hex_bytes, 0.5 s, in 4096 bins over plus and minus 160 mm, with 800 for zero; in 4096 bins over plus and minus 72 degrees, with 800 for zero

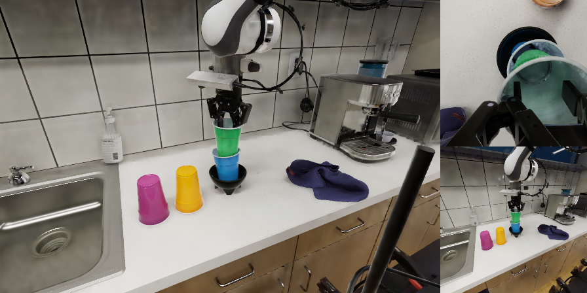R 20 252 634, -1 100 0, -80 -1 59, 49. Camera 451, 0 43 90, 100 1 0

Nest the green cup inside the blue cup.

7EE7C9A648017FD7F86DF
